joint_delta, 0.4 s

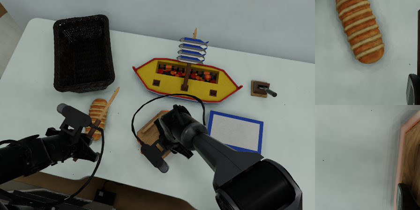R joints 42 131 -79 -3 44 -102, 292 -23 58, 4 -4 -100, 56 83 -1, 22. L joints -28 78 -21 29 14 -41, 226 209 161, 42 -11 -90, -25 -97 1, 14. Camera 116 -16 823, 36 8 -93, 23 -97 0

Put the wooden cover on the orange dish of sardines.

R501460498507536492501 L500500500500500500486
